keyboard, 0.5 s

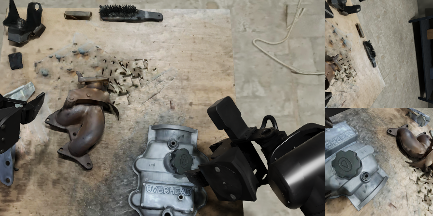R 82 850 118, -58 81 5, 63 42 66, 89. L -269 699 260, 43 57 70, 85 1 -53, 105. Camera 972, 0 96 28, 100 0 0

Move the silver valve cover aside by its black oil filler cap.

R> a11 f19 w8 x1
